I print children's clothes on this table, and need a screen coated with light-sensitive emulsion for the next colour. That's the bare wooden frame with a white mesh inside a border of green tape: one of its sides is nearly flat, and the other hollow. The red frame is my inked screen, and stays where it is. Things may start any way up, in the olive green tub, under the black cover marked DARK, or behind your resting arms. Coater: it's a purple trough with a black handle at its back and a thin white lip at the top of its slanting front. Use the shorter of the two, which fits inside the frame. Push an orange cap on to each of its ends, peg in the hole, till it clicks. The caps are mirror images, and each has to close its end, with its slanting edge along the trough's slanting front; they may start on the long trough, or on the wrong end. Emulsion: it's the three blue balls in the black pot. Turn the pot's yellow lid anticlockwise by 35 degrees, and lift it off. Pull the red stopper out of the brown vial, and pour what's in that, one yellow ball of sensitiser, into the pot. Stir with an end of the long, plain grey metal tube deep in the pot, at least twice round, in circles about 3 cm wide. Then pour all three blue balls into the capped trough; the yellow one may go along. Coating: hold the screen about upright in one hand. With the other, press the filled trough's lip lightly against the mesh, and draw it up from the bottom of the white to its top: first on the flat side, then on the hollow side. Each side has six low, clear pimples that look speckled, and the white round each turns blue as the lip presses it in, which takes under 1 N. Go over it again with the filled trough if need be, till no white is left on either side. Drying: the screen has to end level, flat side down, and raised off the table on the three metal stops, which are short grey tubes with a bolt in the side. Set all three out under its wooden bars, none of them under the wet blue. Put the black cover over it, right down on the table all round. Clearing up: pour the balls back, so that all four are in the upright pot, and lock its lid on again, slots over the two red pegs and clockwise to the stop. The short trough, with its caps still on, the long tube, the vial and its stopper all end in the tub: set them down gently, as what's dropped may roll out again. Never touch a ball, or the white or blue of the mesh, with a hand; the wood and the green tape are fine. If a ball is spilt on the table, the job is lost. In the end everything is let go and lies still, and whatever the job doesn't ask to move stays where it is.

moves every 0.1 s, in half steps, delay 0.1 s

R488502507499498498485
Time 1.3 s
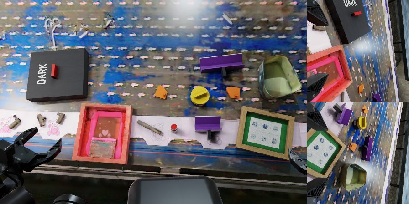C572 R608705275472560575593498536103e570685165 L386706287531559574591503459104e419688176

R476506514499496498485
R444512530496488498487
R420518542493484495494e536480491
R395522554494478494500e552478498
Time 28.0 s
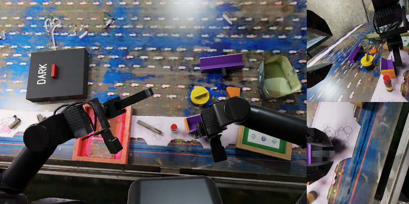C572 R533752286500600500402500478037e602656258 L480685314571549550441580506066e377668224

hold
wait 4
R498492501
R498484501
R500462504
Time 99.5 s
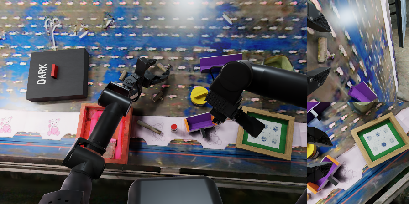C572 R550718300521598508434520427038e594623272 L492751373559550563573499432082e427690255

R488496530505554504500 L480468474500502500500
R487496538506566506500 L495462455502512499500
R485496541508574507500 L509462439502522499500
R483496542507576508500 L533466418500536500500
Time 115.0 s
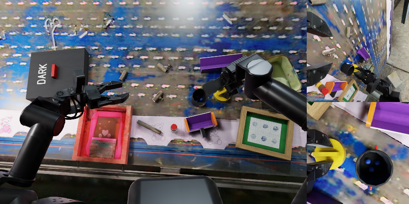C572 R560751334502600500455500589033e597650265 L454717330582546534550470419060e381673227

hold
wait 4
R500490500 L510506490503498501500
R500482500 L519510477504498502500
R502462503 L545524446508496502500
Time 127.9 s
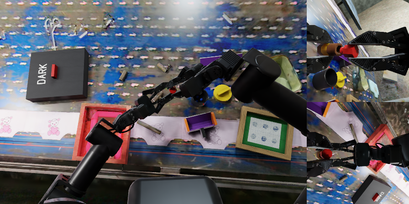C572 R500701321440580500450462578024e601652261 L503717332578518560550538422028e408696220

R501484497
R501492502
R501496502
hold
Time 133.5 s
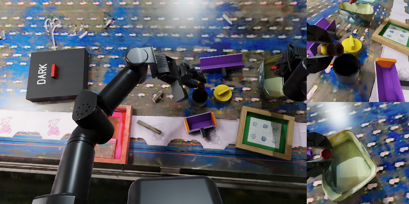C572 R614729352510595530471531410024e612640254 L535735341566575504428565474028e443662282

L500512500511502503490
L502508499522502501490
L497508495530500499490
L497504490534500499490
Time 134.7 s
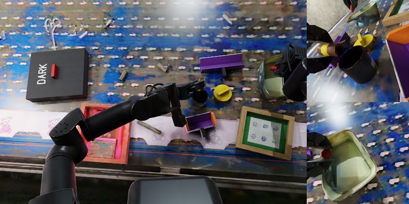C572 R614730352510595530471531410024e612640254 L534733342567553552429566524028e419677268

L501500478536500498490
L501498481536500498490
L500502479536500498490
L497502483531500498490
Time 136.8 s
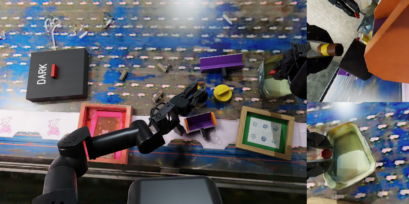C572 R612729346503599516485517403023e611637255 L534731338568522570430549552028e418685258

R506488478478474501490
R503502485482480501490
R501512490489488502490e483488522
R502516496496496500490e487484517
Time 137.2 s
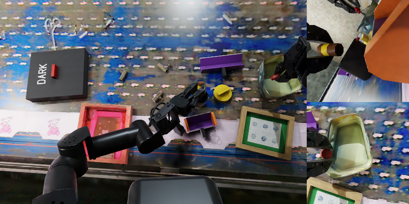C572 R612728341500600501502501400023e609635259 L534731338568522570430549552028e418685258

R509504499
R504496502
R500494504
R499496503
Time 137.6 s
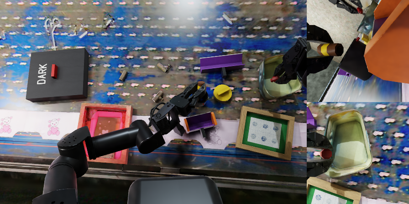C572 R613730341500600500503500400023e607633261 L534731338568522570430549552028e418685258

R499496503
R499496503
R499496503
R499496503
R499496503
R499496503
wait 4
R500510496
R499522491
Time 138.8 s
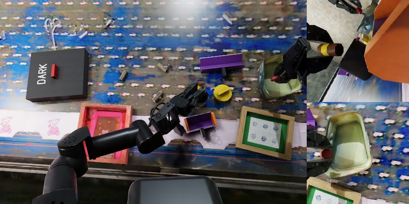C572 R613730341500600500503500400023e607633261 L534731338568522570430549552028e418685258

R499546487
R501564481
R501572486e481520515
R501572490e474522522
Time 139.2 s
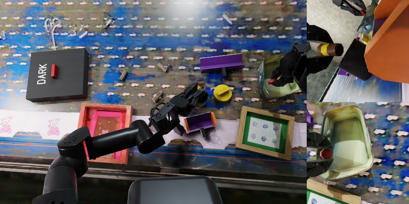C572 R612738340499600501503501400023e606636261 L534731338568522570430549552028e418685258

R507558492
R505548493
R501532495
R501520495
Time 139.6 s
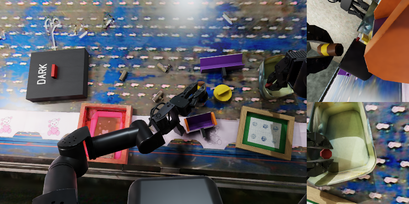C572 R612748339500600500503500400023e602640265 L534731338568522570430549552028e418685258

R501510497
R499506498
hold
hold
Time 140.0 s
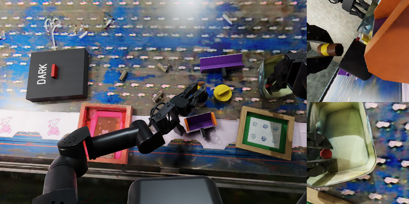C572 R613749339500600500503500400023e601642265 L534731338568522570430549552028e418685258

R499504498
R498502497
R499502498
hold
hold
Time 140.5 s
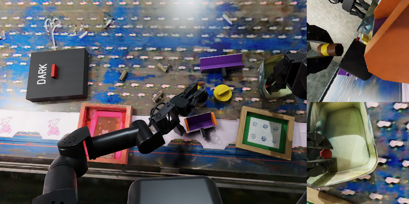C572 R612750339500600500503500400023e601642265 L534731338568522570430549552028e418685258

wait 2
R502500499500498500526
R502500499500498500526
R502500499500500500523
R502500499500500500510
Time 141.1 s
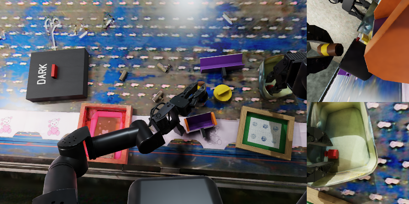C572 R612750339500600500504500400042e601642265 L534731338568522570430549552028e418685258

hold
hold
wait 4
R500494500 L500492500
R500486500 L500484500
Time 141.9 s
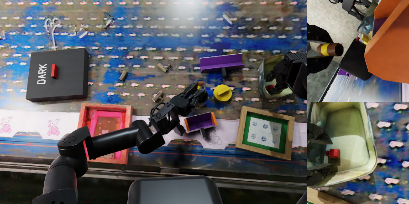C572 R612750339500600500504500400048e601641265 L535730337568522570430549552028e418685258

R500464500 L498468501
R498448501 L493452504
R489440502504504511500 L486444504490496494490
R479440500507508524500 L480446502478492490490
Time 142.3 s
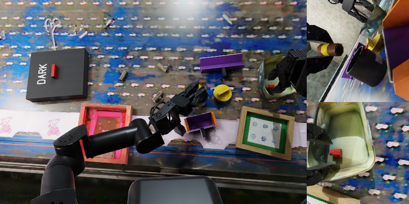C572 R612743339498600500504500400048e605637262 L534724337568523570431551551028e415683259

R469448495511514542500e538480462 L468456497462484483490
R453456495516518555500e538498455 L458466495450480478490
R456466488515524561500 L450476490439478475490
R447472484514528568500 L447480489436476473490
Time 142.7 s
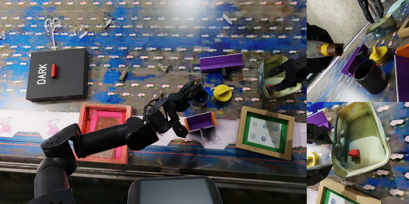C572 R603732338466593511491508401048e612635254 L528716336563536568435573522028e409681258

R448476482513532566500 L447478489436474473490e471506470
R453480479509534564500 L446478490436474473490e477508469
R443478478506536566500 L447478489435474471490
R440480477503538565500 L446480490436474473490
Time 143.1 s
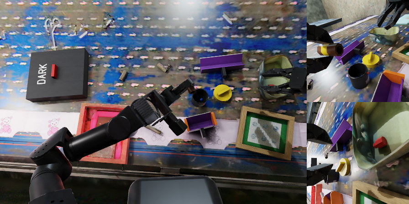C572 R592725337431564533463507407048e618641243 L518713333561555556452583471028e404681254

R441482474497538562500 L448478491436474473490
R438482473494538561500 L447478492436472473490
R437478474488540560500 L452480493444476475490
R435480471483540558500 L461482493449478476490
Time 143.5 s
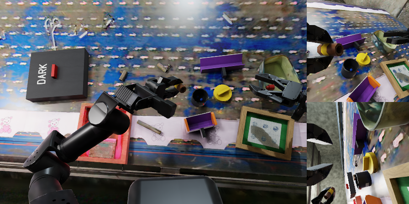C572 R580718335423529556438483423048e621645233 L508709330564566538477564427028e401682251

R432474475480540558500 L472486495462484483490e509514488
R429474474476540558500e509506456 L483488498478490490490
R428472475470538556500e509502460 L494496497490496494490
R429472474466536557500
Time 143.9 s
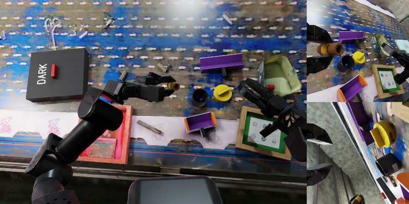C572 R568712332437510577432446451048e624645225 L502707329568567529491547412028e402684249

R428468475462532554500
R423466475459530554500
R422460478456526551500
R422462478451520551500
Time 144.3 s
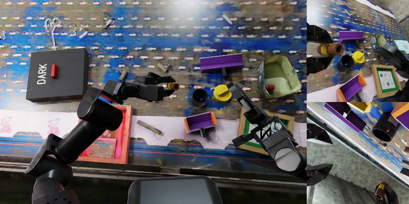C572 R556707328455513588451413488048e625643220 L502706329568567529491547412028e402684249

R424454481449514548500
R421450483448510546500
R420446486446504543500
R420446486445498541500
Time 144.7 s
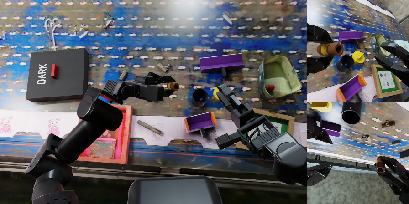C572 R542703323458536583485407533048e626639220 L502706329568567529491547412028e402684249

R425438490447494540500
R426440492446488538500
R429446497450484534500
R434452501451482531500
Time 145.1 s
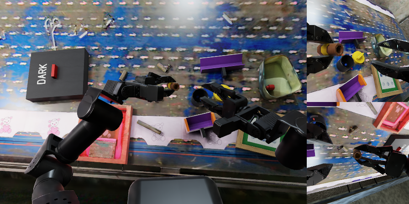C572 R526695318441555559506430571048e626636224 L502706329568567529491547412028e402684249

R437470507463484524500e480536553
R442484515476488519500e476546553
R454508508484494512500
R471512510493498504500
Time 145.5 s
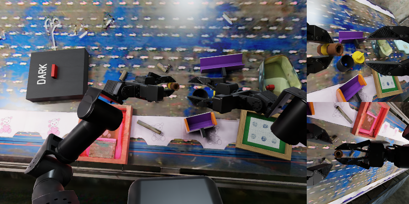C572 R515691319427557538507451587048e622641233 L502706329568567529491547412028e402684249

R484506505
R493502500
R497500499
hold
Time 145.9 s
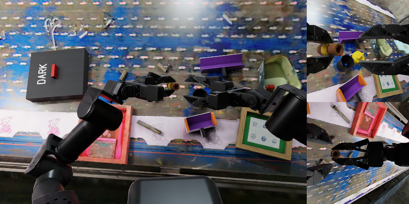C572 R512692320427557537507453588048e620644237 L502706329568567529491547412028e402684249

R482508506500498500508
R467516510500498500508
R452528516500498500506
R444534523
R457528518
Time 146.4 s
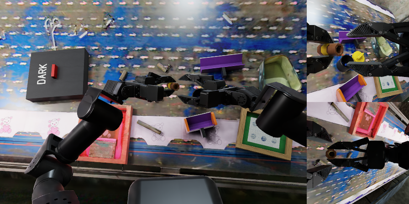C572 R505696323427558536506453588055e617648241 L502706329568567529491547412028e402684249

R473518509
R490508506
R494504501
hold
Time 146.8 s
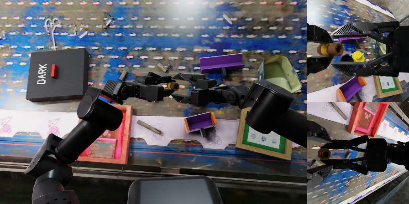C572 R501699325427558536506453588055e614651246 L502706329568567529491547412028e402684249

hold
hold
R499500498501500502460
R499500498501500502460
R499502498500500500460
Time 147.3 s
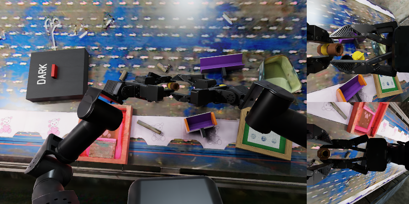C572 R500699325426557536506452588038e613651246 L502706329568567529491547412028e402684249

R502502499500500500471
R502500499500500500473
R502500499500500500473
R502502499500500500473
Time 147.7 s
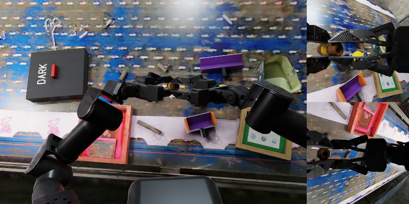C572 R500699325426557536506452588028e613651246 L502706329568567529491547412028e402684249

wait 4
L498500501500500500526
L498500501500500500526
L498500501500500500523
L500502500500500500509
hold
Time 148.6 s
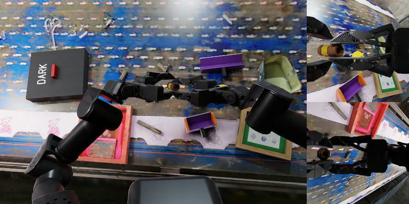C572 R501700324426557536506453588028e614651246 L502706329569567529491547412051e402684249

hold
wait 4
R504504502 L495496499
R509508504 L491490496
R524520509 L479476491
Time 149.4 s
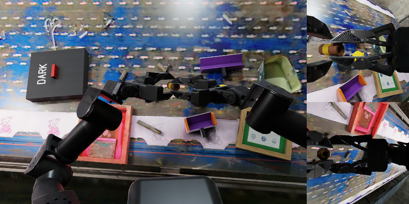C572 R501700325426557536506452588028e614651245 L502706329569567529491547412052e402684248

R537530511497502499490 L470470488
R563536512492510498490 L461464485
R578534510489516497490 L460462484
R603526510484526496490 L467468487
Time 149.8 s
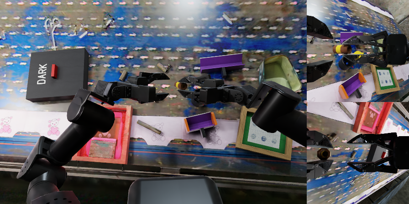C572 R510705327428558538510455589028e616650242 L496700326569567528491546412052e398682246

R616518509479534496490 L474476492
R623512509478536494490e526476450 L485488495
R621510506478536494490e522478455 L494494497
R621510506477536497490
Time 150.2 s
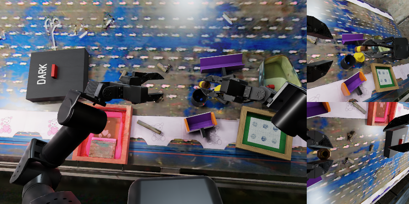C572 R534709329440567544530468590028e621645233 L492696325569567529491547412052e394680245

R624510507477536497490
R629510511478538494490
R629510511478538494490
R627506512478538494490
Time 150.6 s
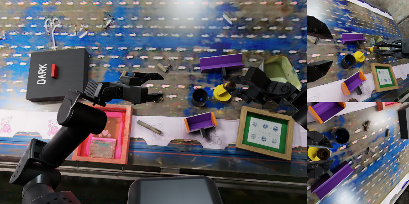C572 R559713330454576545553483583028e624640227 L492696324569567529491547412052e394680245

R630506513478538494490
R625504513481538495490
R625504513479538496490e496510509
R623506512479536496490e492520518
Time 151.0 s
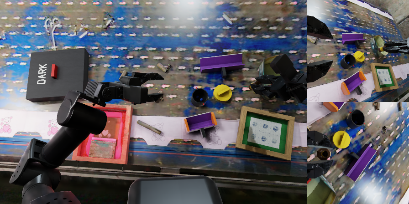C572 R586715331469586542573493567028e625638227 L491696324569567529491547412052e394680245

R613512511480536498490
R590524508483528498490
R569522511487522498490
R535524505493512500490
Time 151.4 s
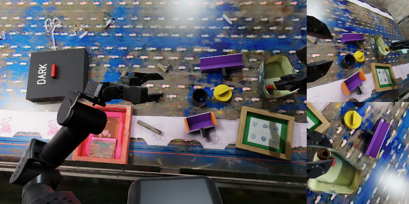C572 R608719333481592535587499549028e623641231 L491696324569567529491547412052e394680245

R512520505498506501490
R501512502
R497506499
R496502500
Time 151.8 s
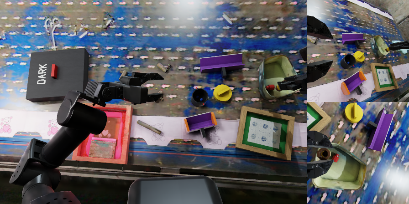C572 R612722333483592534589500545028e622642233 L491696324569567529491547412052e394680245

R497502502
R497502502
R497500502
R496500500
R496500500
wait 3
R497508502504498502490
R498518504510496506490
R502540499510498506490
R507556496510498506490
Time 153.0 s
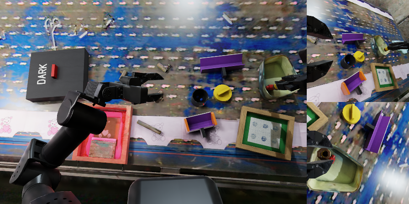C572 R610724335479590539588500547028e623643231 L491696324569567529491547412052e394680245

R505566493505498504490
R509574488
R501562495
R497550495
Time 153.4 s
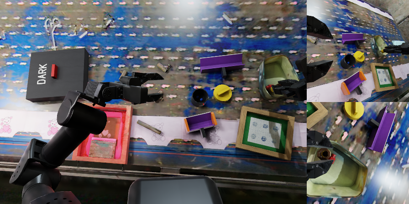C572 R611735334477588542588500548028e622646230 L491696324569567529491547412052e394680245

R501528497
R501518497
R502508499
R499506498
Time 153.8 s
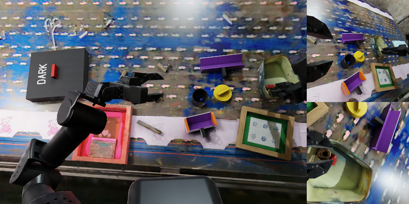C572 R611740334477588542588500548028e621649230 L491696324569567529491547412052e394680245

hold
hold
R502502499500500500514
R502502499500500500511
R502502499500502500509
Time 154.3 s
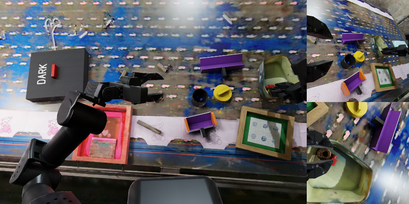C572 R611741334477588542588500548031e621649230 L491696324569567529491547412052e394680245

hold
hold
hold
hold
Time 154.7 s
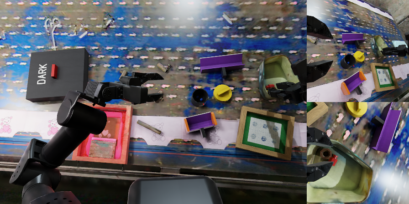C572 R611741334477588542588500548037e621649230 L491696324569567529491547412052e394680245

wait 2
R501494497
R502486496
R505468493
R507454489
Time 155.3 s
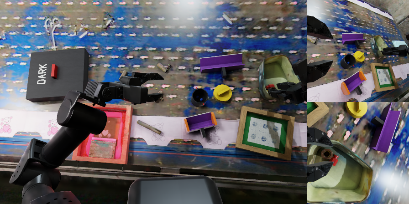C572 R611739333477588542588501547037e622648229 L491696324569567529491547412052e394680245

R491450484502496499500
R473452481503494501500
R435470471504490502500
R411488462503486501500
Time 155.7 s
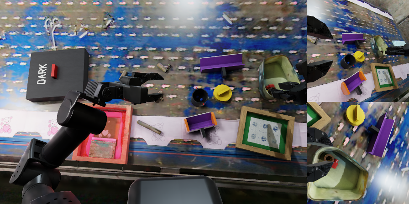C572 R607730330476587542587500549037e624642225 L491696324569567529491547412052e394680245

R382500455502482503500
R374502455503482505500
R369504453503482505500
R370506451502482503500
